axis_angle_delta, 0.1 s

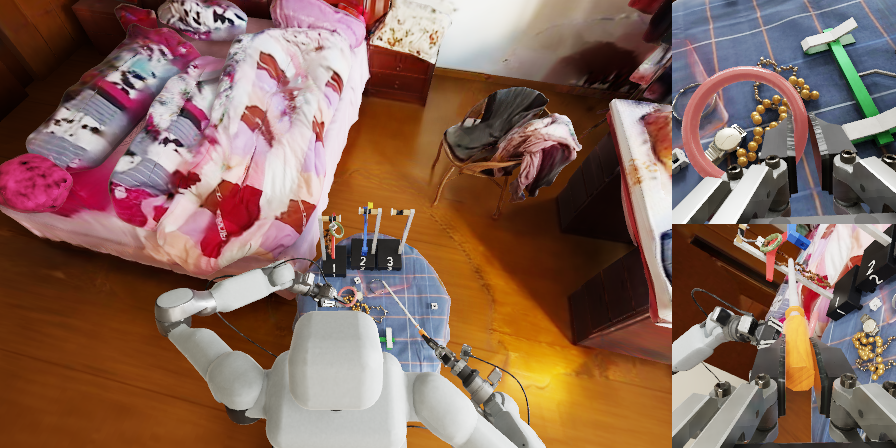R 219 -289 231, 71 70 -5, 32 -38 -86, 18. L 363 -17 127, -12 -74 -66, -98 21 -6, 10. Camera -100 -13 1442, 53 2 -84, 2 -100 -1

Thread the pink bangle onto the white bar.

right position: 0.0 0.0 0.0; gripper: 0.0
left position: -0.2 -0.2 3.7; rotation: -0.41 0.74 0.54 9.5; gripper: 0.0
